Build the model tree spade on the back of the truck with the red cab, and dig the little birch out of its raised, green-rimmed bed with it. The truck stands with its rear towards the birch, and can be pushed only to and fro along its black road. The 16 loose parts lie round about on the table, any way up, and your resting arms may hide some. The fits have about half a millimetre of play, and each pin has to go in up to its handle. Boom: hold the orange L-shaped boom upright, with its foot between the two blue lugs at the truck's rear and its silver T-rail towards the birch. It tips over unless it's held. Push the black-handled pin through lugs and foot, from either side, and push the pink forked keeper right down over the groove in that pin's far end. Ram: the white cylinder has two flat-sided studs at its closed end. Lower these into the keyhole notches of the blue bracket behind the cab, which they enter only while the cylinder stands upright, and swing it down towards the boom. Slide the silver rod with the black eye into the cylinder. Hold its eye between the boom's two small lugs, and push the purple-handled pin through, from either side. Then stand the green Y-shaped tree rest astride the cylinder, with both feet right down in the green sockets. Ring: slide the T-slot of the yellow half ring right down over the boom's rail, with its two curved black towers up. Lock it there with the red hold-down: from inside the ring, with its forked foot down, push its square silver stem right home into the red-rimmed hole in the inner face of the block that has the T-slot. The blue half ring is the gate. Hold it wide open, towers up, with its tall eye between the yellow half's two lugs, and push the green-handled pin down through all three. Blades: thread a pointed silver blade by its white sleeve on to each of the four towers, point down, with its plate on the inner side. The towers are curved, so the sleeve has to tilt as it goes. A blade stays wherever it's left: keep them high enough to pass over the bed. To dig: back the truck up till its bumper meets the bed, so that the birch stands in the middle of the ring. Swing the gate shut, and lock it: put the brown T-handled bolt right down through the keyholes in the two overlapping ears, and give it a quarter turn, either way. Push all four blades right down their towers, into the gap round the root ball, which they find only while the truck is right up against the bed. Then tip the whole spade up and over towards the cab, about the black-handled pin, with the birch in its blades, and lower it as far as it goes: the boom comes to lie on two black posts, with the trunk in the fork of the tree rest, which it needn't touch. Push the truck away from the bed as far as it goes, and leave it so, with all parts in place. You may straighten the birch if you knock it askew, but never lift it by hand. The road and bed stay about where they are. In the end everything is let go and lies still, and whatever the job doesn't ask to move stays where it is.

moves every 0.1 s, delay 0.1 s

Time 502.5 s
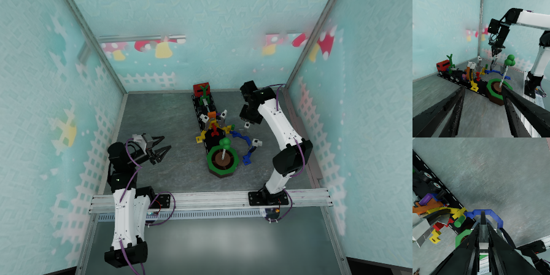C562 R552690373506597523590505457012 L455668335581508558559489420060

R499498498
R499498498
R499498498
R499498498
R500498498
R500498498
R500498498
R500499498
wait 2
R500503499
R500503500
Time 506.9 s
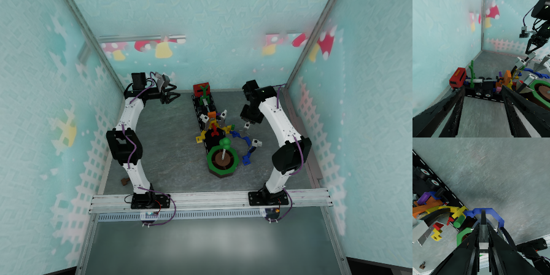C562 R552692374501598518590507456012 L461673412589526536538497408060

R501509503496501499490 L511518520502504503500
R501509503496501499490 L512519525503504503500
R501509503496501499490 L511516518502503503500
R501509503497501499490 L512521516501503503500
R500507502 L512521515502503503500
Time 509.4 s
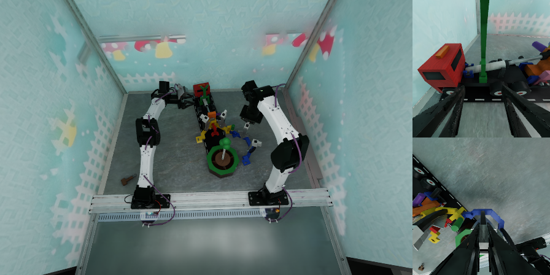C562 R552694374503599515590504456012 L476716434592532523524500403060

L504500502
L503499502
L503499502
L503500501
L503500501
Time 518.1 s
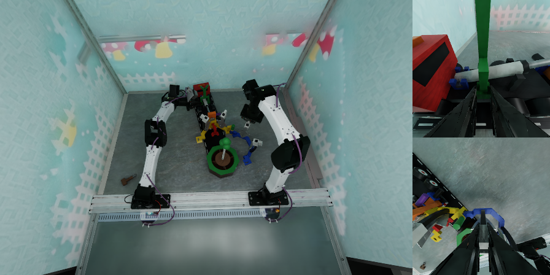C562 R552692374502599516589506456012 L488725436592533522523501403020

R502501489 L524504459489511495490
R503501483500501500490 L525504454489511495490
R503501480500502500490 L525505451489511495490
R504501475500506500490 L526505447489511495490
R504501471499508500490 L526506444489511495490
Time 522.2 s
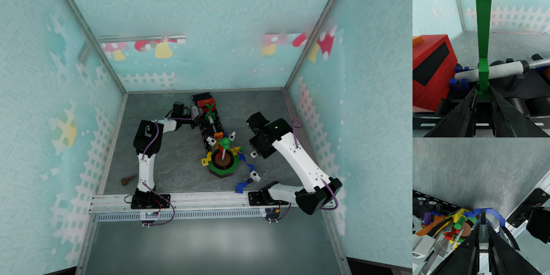C562 R558692332507599514556508418012 L497725403592533522523501403020

R494505495496501501490 L521496460492512496490
R494505495496501501490 L521496460492512496490
R495505495496502501490 L521496460492512496490
R495505495496502501490 L521496460492513496490
R495505495496502501490 L521496460492513496490
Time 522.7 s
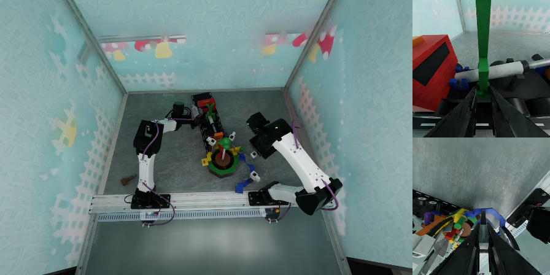C562 R558692332507599515556508418011 L497725403592533523524501403020

R494505495496501501490 L521496460492513496490
R494505495496501501490 L521496460492513496490
R495505495496501501490 L521496460492513496490
R495505496496501501490 L522496460492513496490
R495505496496501500490 L521496460492513496490
R495505496496501500490 L521496460492513496490
R495505496496501501490 L522496460492513496490
R495505496496501501490 L521496460492513496490
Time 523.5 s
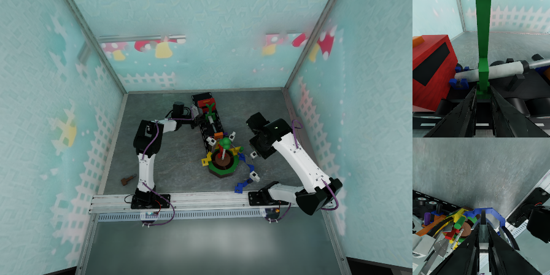C562 R558692332507599514556508417012 L497725403592533523524501403020

R495505496496500500490 L521496460492513496490
R495505496496500500490 L522496460492513496490
R495505496496500500490 L521496460492513496490
R496505496496500500490 L521496460492513496490
R496505496496500500490 L521496460492513496490
R496505497496500500490 L521496460492513496490
R496505497496500500490 L521496460492513496490
R496505496496500500490 L521496460492513496490
R496505497496500500490 L521496460492513496490
R496505497496500500490 L521496460492513496490
R497504498498500500490 L518496468494510497490
R498502499 L514495475496508498490
R499501499499500500490 L510495482497506498490
R499500499 L507495489499504499490
R498500499500500500526 L505494492500502499490
R498501499500500500526 L503494496
R498501499500500500523 L502493497501501499490
R496503501 L502494499
R498499506 L502493498501501499526
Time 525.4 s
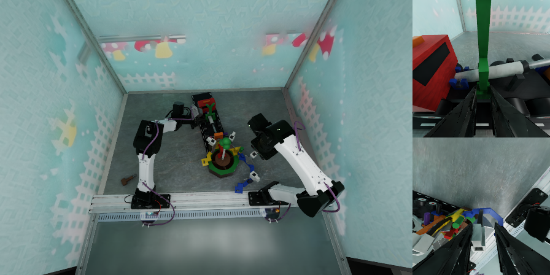C562 R559691330508598516555509417036 L497725403592533523524501403020

R502495508 L502493498501501499526
R506487514 L502493498501501499524
R508479519501499502500 L503493498
R505472527505497504500 L498489497
R502469531507494504500 L493485496
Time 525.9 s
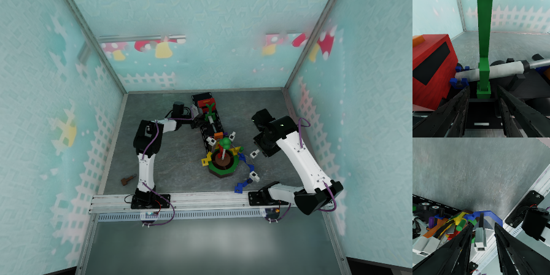C562 R562688333509598515553508416036 L496725403592533523524501403044

R498476526506494504500 L493485495
R490475526507488505500 L488480494
R483473526508484505500 L485475491
R480473526508483505500 L483473492503501499500
R475472525508480505500 L473465494504500500500
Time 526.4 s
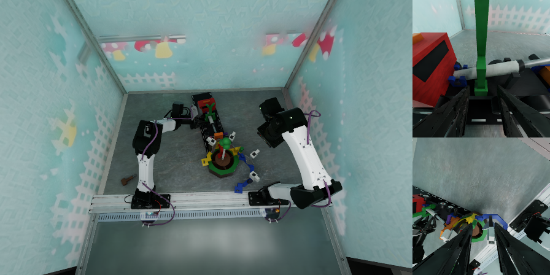C562 R564678341506597525558517420036 L496725402592534521523498403044

R471474522508476504500 L466458495505499500500
R469476519508475504500 L458461495505496503500
R468479516507474503500 L452466495505493506500
R469482513506476503500 L451474495504492509500
R469483512506476502500 L451485494503490512500
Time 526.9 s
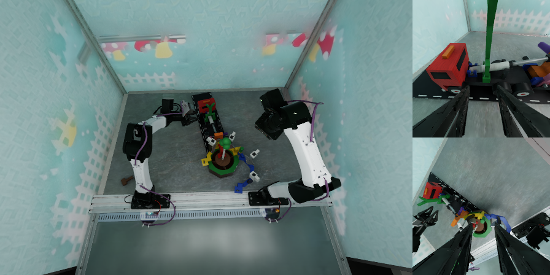C562 R558667347498593536575525438036 L482714401589537527529501404044

R469484511506476502500 L449493494502489514500
R470485509506477502500 L450497493501488515500
R469486508506477502500 L449499490501488516500
R469487507505476502500 L448500488501488517500
R469487507505477502500 L450500486501489517500
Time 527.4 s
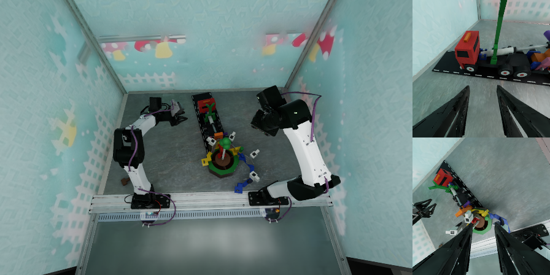C562 R551662348491591540587527459036 L465711399578549537540505409044

R469487506505477502500 L449501484500489518505
R469488504506477501500 L450503482499490518505
R469489503506476501500 L451504480499490518500
R469489503506477501500 L451505477498491518500
R469488503506477501500 L451506474497492518500
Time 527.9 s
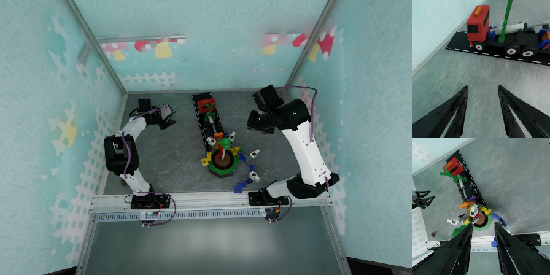C562 R546659348485590541594525479036 L450712395565562544549510414049

R469488503506477501500 L451505472497492519500
R469490501505476501506 L452506469496493519500
R470491500505477501506 L454506466495493519500
R470491499505476501500 L455507465494494518500
R474492501504482502500 L467506473495496514500
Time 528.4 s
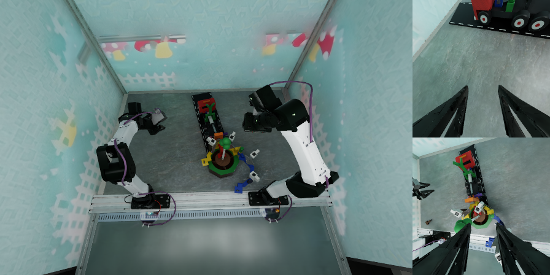C562 R540657346478589541598522504042 L432713384545577545555515418049

R474493500504482502500 L468506471495497514506
R473493499504481502500 L468506468494497514506
R471493497505478501500 L463507461493496516500
R474493499504482502500 L470503469495496513500
R474493499504482502500 L471504467494497513500
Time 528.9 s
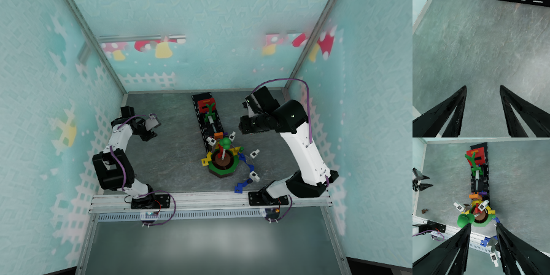C562 R537656344475588540596518521042 L422715375533585541557517419054

R473492498505481502500 L472506465492498513500
R471492496505479502500 L467508458490497515500
R474493498504482502500 L474506466493498512500
R474493498504482502505 L475505463492499512505
R474493497504481502505 L475505461491499513505
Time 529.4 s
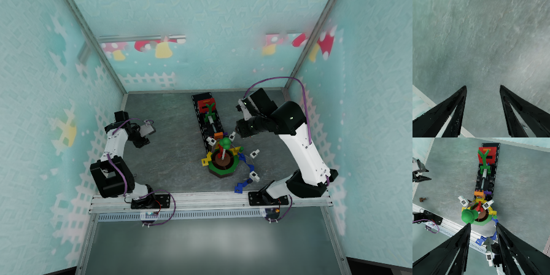C562 R533655342471588538591513539042 L413716363519592534557517420055

R472494494504480502500 L473506456489499513500
R475494495504482502500 L478505462491499511500
R476494496503484503500 L482504465491500510500
R478494497503485503500 L485505469492500509500
R478494497503486503500 L486505470492500508500
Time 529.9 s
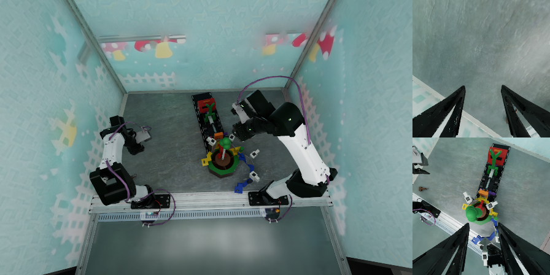C562 R530655339469588536585508552046 L406716353509596526557516419059

R478495497503487504500 L487505473493500507500
R479494498502488504500 L488504476494500506500
R480495499502490504500 L490504479495500506500
R480495499502491505500 L491504481495500505500
R480494499502491505500 L492503482496500505500
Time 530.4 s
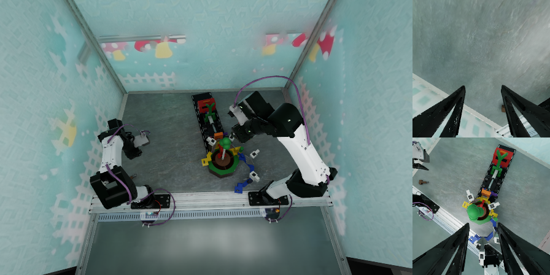C562 R528655338468588535579505561046 L403717346503598519556514418059

R481495499501491505500 L491503483496500505500
R481495499501491505500 L491503482496500505500
R481495499501492505500 L493503485496500504500
R481495500501493505500 L494503488497500503500
R482494500501494505500 L496503491498500502500
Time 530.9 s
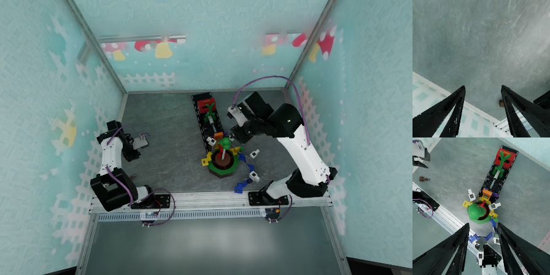C562 R527655337467588534577504564046 L402717343501599516555513418059

R483495501501495506500 L496503492
R483495501501495506500 L496503492
R483495502501495506500 L496503492
R483495502501495506500 L496503492
R483495501501495506500 L497503493
R483495501501495506500 L497503493
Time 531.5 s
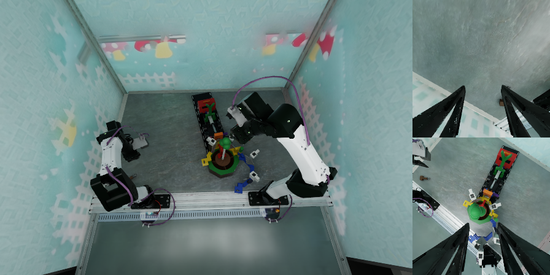C562 R527655337467588534576504565046 L401717342501599516555513418059

R483495502501495506500 L497502494
R483495502501495506500 L497501495
R483495502501495506500 L497501495
R483495501501495506500 L497501495
R483495501500495506500 L497502496
R484495502501496505500 L498502496
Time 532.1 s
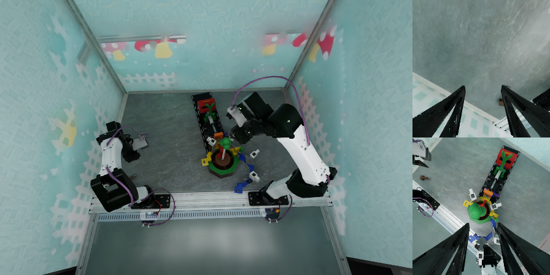C562 R527655337466588534576504565046 L401717341500599516555513417059

R485495503501496505500 L498502496
R485495503501497505500 L498502496
R486495503501497505500 L498502496
R486495504501497505500 L498502496
R486495504501497505500 L498501496
R486495504501497505500 L498500498
